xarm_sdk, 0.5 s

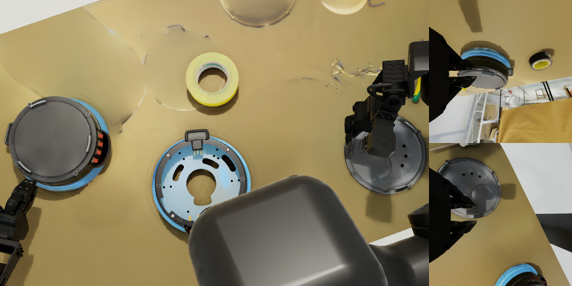R 207 -342 59, -35 21 -91, 53 85 0, 31. L 347 410 106, 71 -45 -53, 45 -29 85, 14. Camera 151 38 1180, 14 -5 -99, -33 -94 0
right.set_servo_cartesian([207.1, -341.6, 58.9, -180.0, -24.0, 148.2])
right.set_gripper_position(242)
left.set_servo_cartesian([346.8, 409.9, 106.5, 122.3, -0.2, 57.3])
left.set_gripper_position(113)

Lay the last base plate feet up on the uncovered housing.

right.set_servo_cartesian([207.1, -341.6, 58.9, -179.9, -24.0, 148.2])
right.set_gripper_position(251)
left.set_servo_cartesian([335.5, 415.5, 159.3, 129.8, -0.1, 57.1])
left.set_gripper_position(253)
